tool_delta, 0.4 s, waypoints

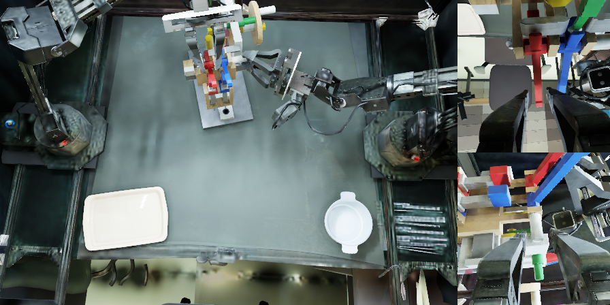R 35 686 404, -94 -2 35, 2 -100 1, 26. L -44 642 363, 12 73 -67, 98 0 18, 20. Camera 972, -1 96 27, 100 1 0

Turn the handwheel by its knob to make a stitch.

R501499480500500500501 L504502484499500498501
